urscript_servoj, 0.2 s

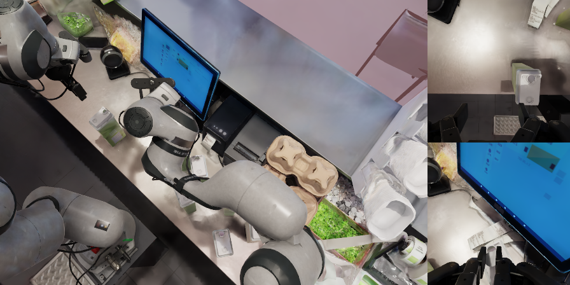R joints 20 56 63 -82 -84 130 61, 409 433 242, 44 40 -80, 68 -73 0, 17. L joints 25 -24 29 -141 13 119 44, 239 658 286, 0 0 -100, 0 -100 0, 71. Camera 155 -29 1106, 28 26 -92, 67 -74 0
servoj([0.3513, 0.9787, 1.1028, -1.4344, -1.4616, 2.2610, 1.0616]) # right
rq_move(205) # right
servoj([0.4353, -0.4158, 0.5010, -2.4535, 0.2276, 2.0694, 0.7759]) # left
rq_move(52) # left

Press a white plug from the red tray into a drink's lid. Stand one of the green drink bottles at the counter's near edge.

servoj([0.3933, 1.0219, 1.0746, -1.3719, -1.5019, 2.2779, 1.0611]) # right
rq_move(255) # right
